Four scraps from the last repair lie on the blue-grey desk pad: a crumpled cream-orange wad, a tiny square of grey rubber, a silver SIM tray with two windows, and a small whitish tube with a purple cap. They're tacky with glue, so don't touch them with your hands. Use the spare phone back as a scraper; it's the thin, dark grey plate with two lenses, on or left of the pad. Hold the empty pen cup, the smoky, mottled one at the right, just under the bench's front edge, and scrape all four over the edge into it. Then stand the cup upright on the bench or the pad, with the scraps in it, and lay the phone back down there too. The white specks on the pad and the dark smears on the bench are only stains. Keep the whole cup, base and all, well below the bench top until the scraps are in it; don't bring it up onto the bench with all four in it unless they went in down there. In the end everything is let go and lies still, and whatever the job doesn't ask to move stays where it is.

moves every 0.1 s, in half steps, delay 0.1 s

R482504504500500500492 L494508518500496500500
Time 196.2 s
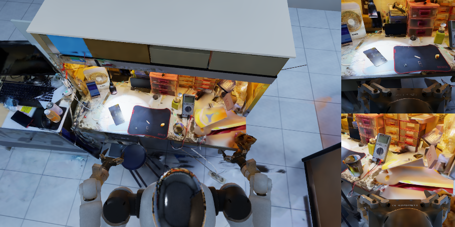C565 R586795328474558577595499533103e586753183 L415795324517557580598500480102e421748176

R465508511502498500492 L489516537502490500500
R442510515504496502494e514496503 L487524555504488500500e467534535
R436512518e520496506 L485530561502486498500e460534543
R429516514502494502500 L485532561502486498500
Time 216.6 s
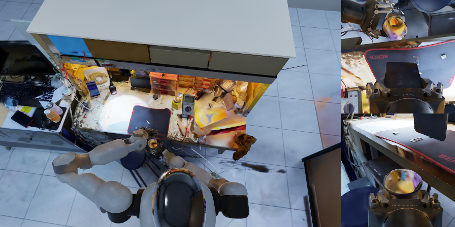C565 R457862351437549560570501572071e575791260 L462819369515582556404500526081e375732284

R447504511500496498490 L462498567500486500490
R455502508 L471496554502490500490
R467504509500496500490 L481498536500492500490
R471508509 L485498529500494500490
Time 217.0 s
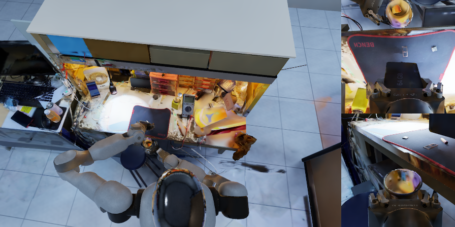C565 R448862353436549559568500573071e569791266 L456819379511582556402501519081e376732286

R479504508 L490510521
R490500501e502494524 L495524508
R502504500e512494525 L501532494
R504504500 L499530490e505520492
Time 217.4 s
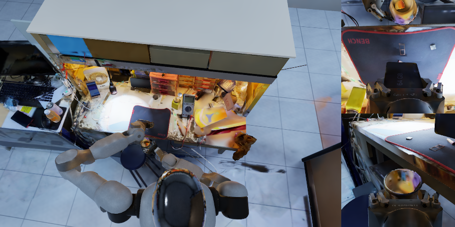C565 R445862354436549559568501574071e567791268 L455823380510581557402500518081e377734286

R504504502 L497518484e499514486
R504506500 L498506478
R504504500 L498500480
Re510494521 L500500482
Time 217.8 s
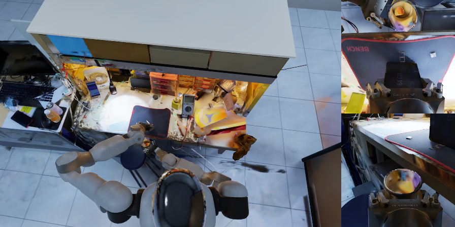C565 R446862354436550559568501573071e568791270 L455824376510582557402500518081e376735284

Re510494523 L499500488
L499500490
L499500490
L497502488
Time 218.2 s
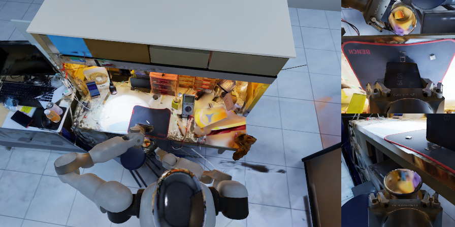C565 R446862354436549559568500574071e569790272 L454824374511582557402500518081e375734283

L499502486
L499500488
Re507494517 L501500492
Re505494516
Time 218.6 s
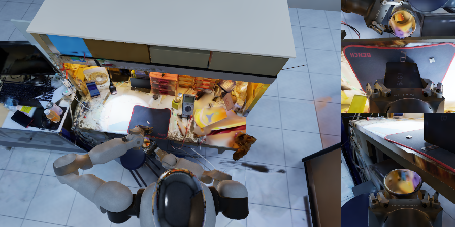C565 R446862354436550559568501573071e569790273 L454824372511582557402500518081e375734282

hold
hold
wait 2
L500502502
L498502504
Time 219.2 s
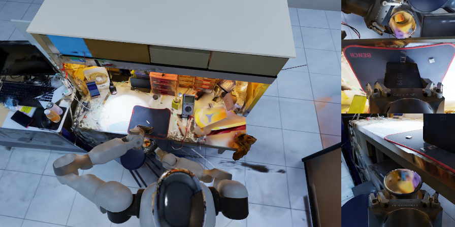C565 R446862354436549559568500574071e570789274 L454825372511582557402500518081e374734281

L497502488
L494502471
Re505496514 L496502459
Re505494516 L496502459
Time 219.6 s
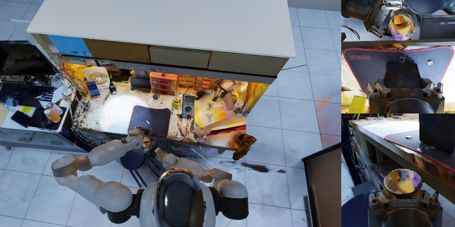C565 R446862354436549559568500573071e570789275 L453825368510581557402500517081e373733279

L497502462
L497504466
L497504466
L497504466
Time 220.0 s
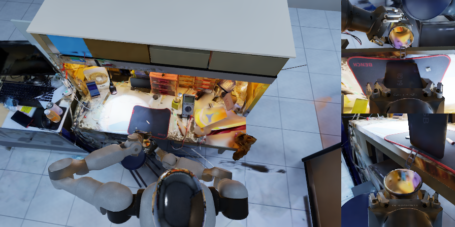C565 R446862354436549559568500574071e570789276 L451825361510581558402500518081e371731275

L497506468
Re505494516 L499508470
Re505494516 L500490482
L501470494
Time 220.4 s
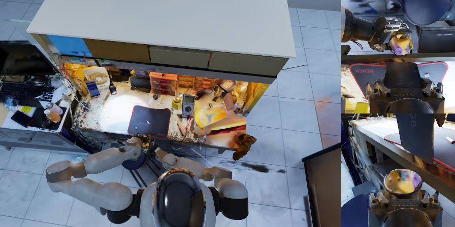C565 R446862354436549559568500574071e570788277 L451825356510582556402500518081e370730274

R494500499 L505458531
R490500499 L509462559
R492500499 L506474551e511518517
L501490554e514524519
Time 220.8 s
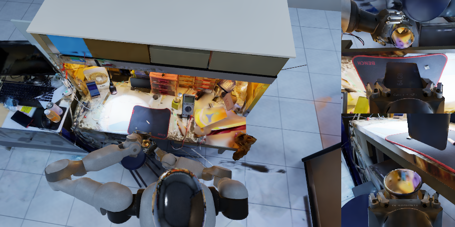C565 R444862354436549559568500574071e570788278 L452818364511581557402500518081e371730276

L507502563500498500490
Re503494516 L506500569
Re502494518 L504496573500496500490
L503498577
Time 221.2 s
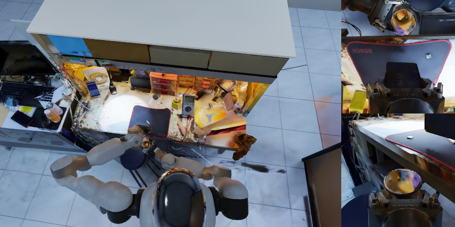C565 R444862354436549559568500574071e570788279 L454819376510582556401501517081e375734282

L503494575
L500496572502496500490
L505498575
L503498554
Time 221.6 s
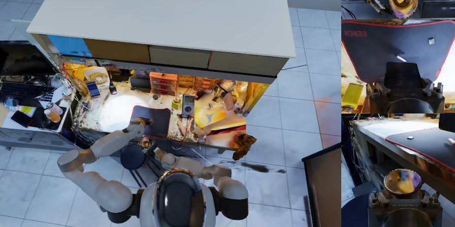C565 R444862354436549559568500574071e570788280 L455819389510582557401500516081e379737288

L498496540
L501498532
Re503494514 L504512522
Re503494514 L499530508
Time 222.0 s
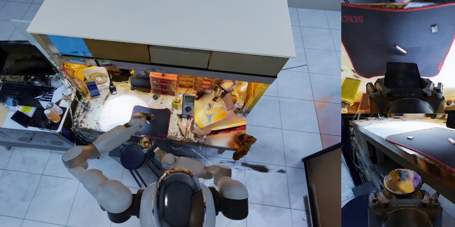C565 R445862354436550559568501573071e570787280 L455819395509581557401500515081e382738292

L497536494
L499534488
L498516474
L496506457
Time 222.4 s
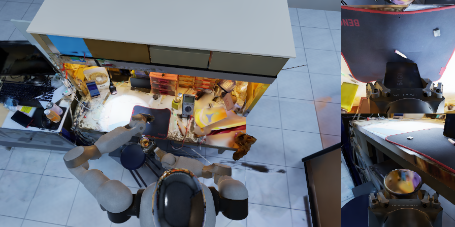C565 R444862354436549559568500574071e571787282 L454825392509581558401500515081e381739290

L495504443
L497504442
L497504442
L499504446
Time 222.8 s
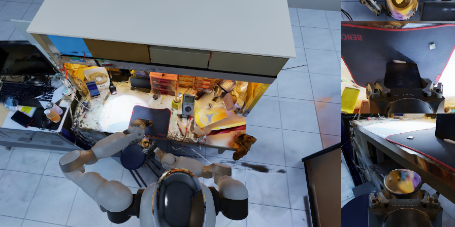C565 R444862354436549559568500574071e571787282 L453825383509581558401500515081e378738286

L501504464
Re503494512 L501502470
Re503494514 L499502468
L499504470
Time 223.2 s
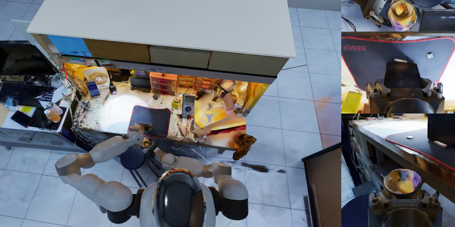C565 R444862354436549559568500574071e571786283 L452825376509581558401500515081e376736282

L500504474
L501502484
L501502486
L499502486
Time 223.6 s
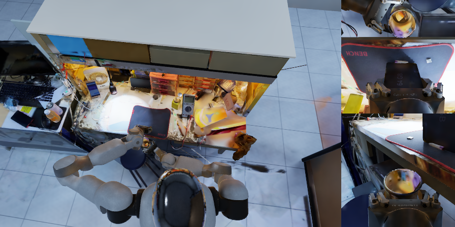C565 R444862354436549559568500574071e571786283 L452825373509581558401500515081e374736280

L499502484
L499502486
L499502486
L499502488
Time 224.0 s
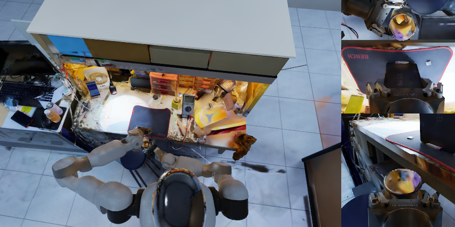C565 R444862354436549559568500574071e571786284 L452825370509581558401501515081e374735279

L501502492
L500502496
hold
hold
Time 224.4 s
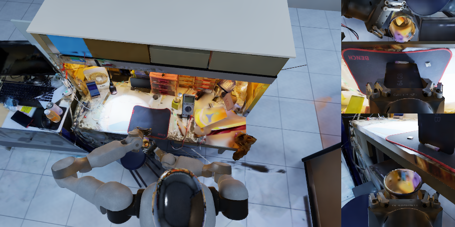C565 R444862354436549559568500574071e571786284 L452825370509581558401500515081e373735278

hold
hold
L497502484
L497502468
L497502462
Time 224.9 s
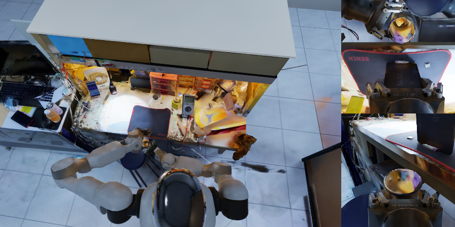C565 R444862354436549559568500574071e571786284 L451825367509581558401500515081e373734277

L499502462
L497502464
L497502464
L497502466
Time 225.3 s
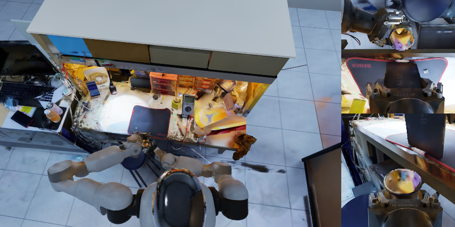C565 R444862354436549559568500574071e571786284 L450825360509581558401500515081e370732273

L499502468
L500486482498498500490
Re501494512 L500464500
R484500501500498500490e489496513 L483460533502490500490
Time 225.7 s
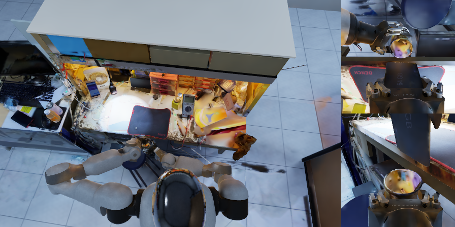C565 R444862354436550559568500574071e570786284 L449823356508583556401501513081e370731271

R468500499 L463468555504480500490
R472498498500496500490 L472482548504484500490e507514507
R468498501 L472490548502482500490e509520509
R463502507 L463498553500478500490
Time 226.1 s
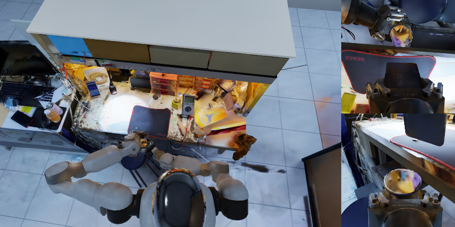C565 R439862354435550558567500575071e566786286 L443820364500582557400500500081e371732273

R457498504500496500490 L459496557502478500490
R465498505 L459494557502478500490
R477502508 L463494553502480500490
R480502504 L470492550502484500490
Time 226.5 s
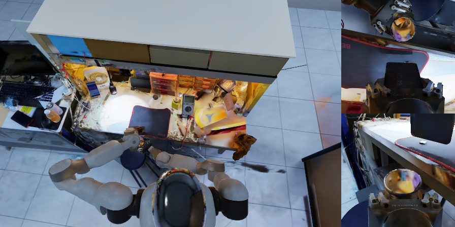C565 R433862355434549557565500576071e561785287 L435820373492582556401500486081e373735277

R488500501 L475494538502486500490
L479492534502488500490
L488492523502494500490
L497502514
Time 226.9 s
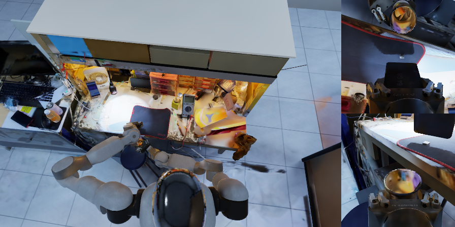C565 R432862356434550557565500576071e559785287 L432820378488582556402500480081e374736279

L501512506
L502516502
L500514500
L500506502
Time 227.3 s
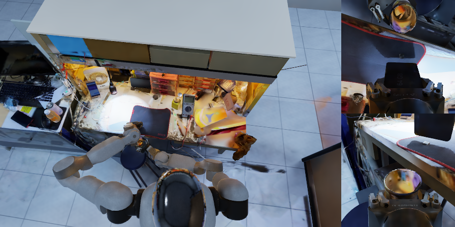C565 R432862356434550557565500576071e559785288 L432823377488582556402500480081e375737279

L502506502
L502508502
L502510500
Re501494512 L502510500
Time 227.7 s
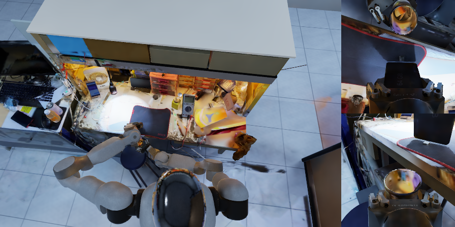C565 R432862355434550557565500576071e559785288 L432825377488582556402500480081e375738279

Re501494510 L502504502e503512494
L502504500e503510494
L502504500
L502504500
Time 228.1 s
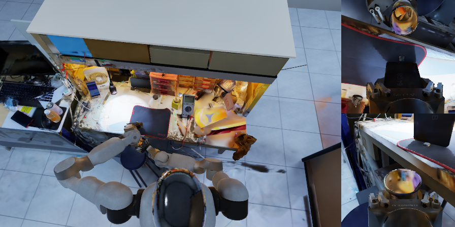C565 R432862356434549557565500576071e559785289 L432825377488581557402500480081e375739278

L502504500
L502504500
L502504500
L502504500
L502504500
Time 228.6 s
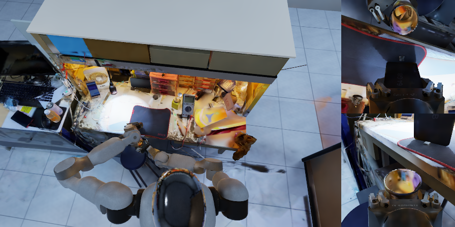C565 R432862355434550557565500576071e559785289 L432825377488581557402500480081e375739277

L502504500
L502504500
L502504500
L502504500
L506504482
L509504465
L513504449
L515504445
L514504451
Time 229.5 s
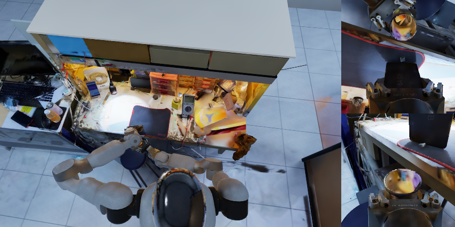C565 R432862355434550557565500576071e559784289 L433825370488581557402500480081e374738275

L514504455
L514504459
L512504459
L511504463
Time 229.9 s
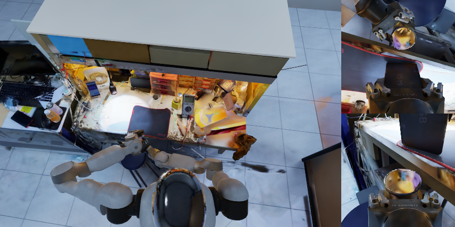C565 R432862355434550557565500576071e559784289 L435825363488581557402500480081e372737273

L509504465
L506482478
L505462490498498498490
L498444518507488491490e497496494
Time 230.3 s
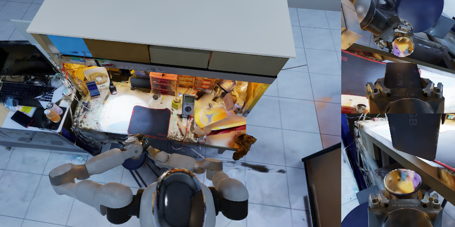C565 R432862355434550557565500576071e559784289 L436821358488582556402501478081e371736271

L495436538513478485490e499500494
L491450537512470481490
L493456539514470479490
L492460541514472479490
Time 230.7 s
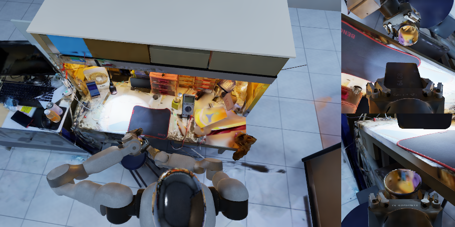C565 R432862355434550557565500576071e559784289 L434813364487579560409514462081e371736270

L491466537512474481490
L491474529509480487490
L496482522507486491490
L499490512503492494490
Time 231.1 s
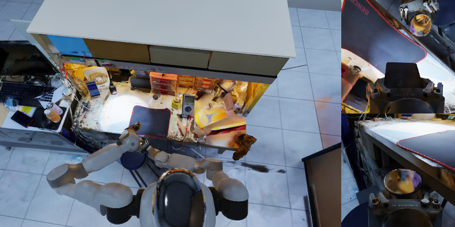C565 R432862355434550557565500576071e559784289 L433808369487576563417526451081e371736270

L499496506
L500496504
L499496506
L499496506
L500496504
L500496502
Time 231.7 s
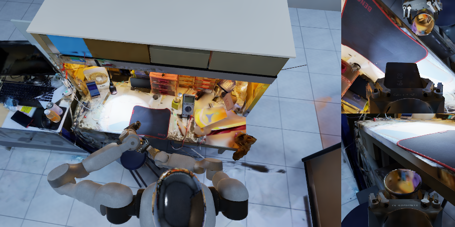C565 R432862355434550557565500576071e559784289 L433807369486577563418527450081e371737270

L502498502
hold
hold
hold
hold
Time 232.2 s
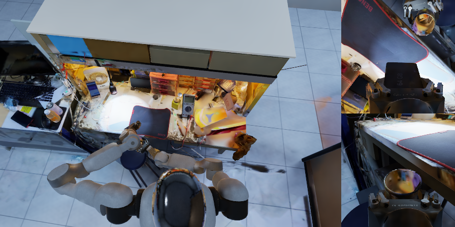C565 R432862355434550557565500576071e560785289 L433807369487577563418527450081e371737270

R501500492 L493500505504496496490
R503500484 L489500511507492491490
R509498469 L477504516509484485490
R510496459 L470506521514478479490
R521482462 L466506523514476477490
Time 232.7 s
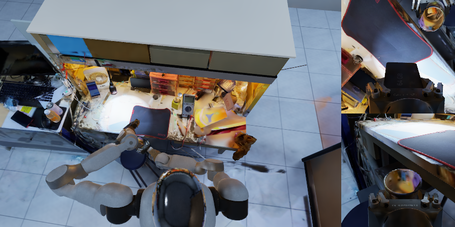C565 R434862352435549557566500575071e563785288 L430807373488572568427540444081e370736268

R529466470 L466508523514476475490
R536454481 L465506527514476475490
R535448485 L464508523514476475490
R537444489 L464506525514476473490e501518466
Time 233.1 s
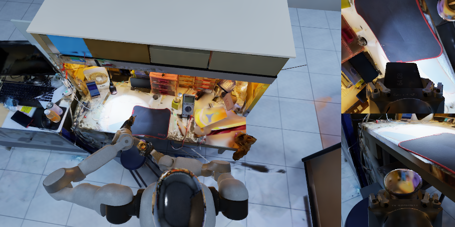C565 R442854347435550557565500576071e575784286 L424807380490566574450561439081e369736262

R539442493 L464508525515478471490e503526464
R539442493e554492485 L466508525515478471490
R539444493e550492482 L466508523513478471490
R537446489 L470510523511480469490
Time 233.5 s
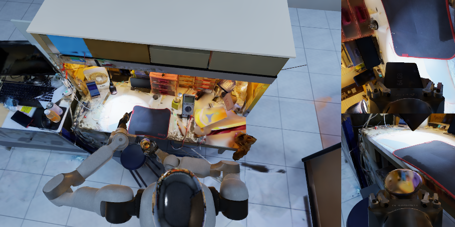C565 R450845346434550557565499576071e584782285 L418808384492561579471574440081e370740257

R539444489 L468512523511480469490e515540465
R539444491500502502490 L466512523511480471490e521552464
R539444493 L470516521509480469490
R539444491 L470514523509480467490
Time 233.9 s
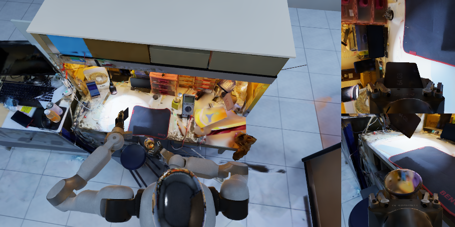C565 R459834344435550557566500575071e595779282 L412810390494555583501583445081e374748251

R541446492 L470516521509480467490
R541446494e544484478 L470518519507482466490
R541444496e542484478 L472518520507482466490e537554473
R546452502500504500490 L470516519507482466490e542558476
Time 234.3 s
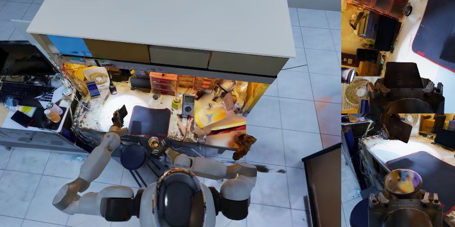C565 R468825343435550558566500575071e604775280 L408812395497552586529582451081e379757247

R551462511500508500490 L472520518505482464490
R552476525500512500490 L468516519507482466490
R553490533500514500490 L470516519507482466490
R553496539500516502490 L472520518505484464490
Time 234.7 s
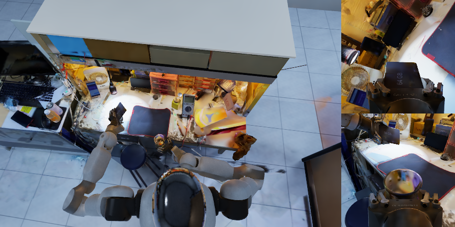C565 R478821349440550563572500569071e610772277 L403815399499548588554574460081e387766245

R553500541500516502490 L472518520505484464490
R553500541500516500490 L470516521505484464490
R554500543500516500490 L472514522505484464490
R555502541500516500490 L472516522505484464490
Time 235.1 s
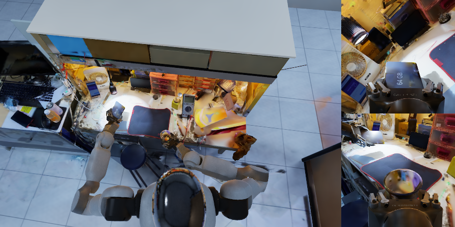C565 R489820357447550569580500560071e613771274 L398818403502545589576558470081e393772245

R556504543500516498490e506502476 L476520520505486464490
R555504541500516498490e504504474 L478524516505486464490
R555502541500518500490 L477528514505486464490
R555502541500516500490 L481534512503486464490
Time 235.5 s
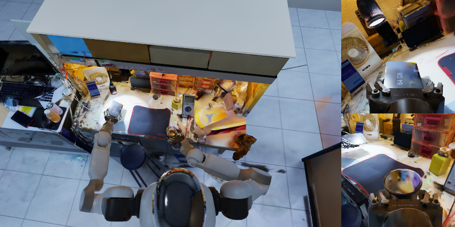C565 R499821365456550575586500551071e615770271 L395822407504541591591537479081e400777248

R555502541500516500490 L481538512503484464490
R534502525500510500490 L489522507502490478490
R523512516500506500490 L492526505502492478490
R523522516500506500490 L489530509505490468490
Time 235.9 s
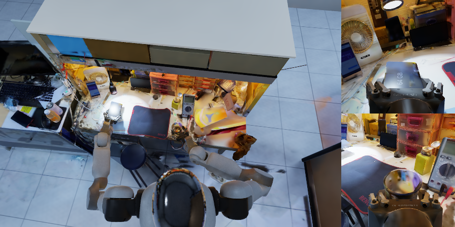C565 R505821370460549577589500546071e615770270 L393826408505538592597521486081e405780250

R519518514 L492530503504492478490
R510516505 L490528501501494484490
R502516502 L492522505503494484490
R502520500e491510489 L494526503501494484490
